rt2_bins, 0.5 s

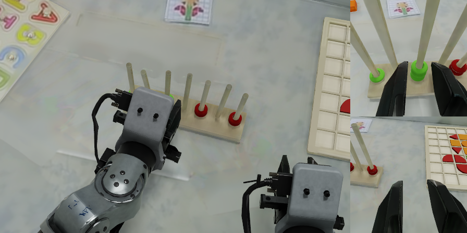R 318 -129 88, 90 12 -42, 13 -99 0, 25. L 380 54 36, 90 -12 -42, -14 -99 -2, 26. Camera 117 -24 711, 34 9 -94, 24 -97 0

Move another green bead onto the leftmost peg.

0 128 128 128 128 128 128 179 128 127 129 127 127 127 221
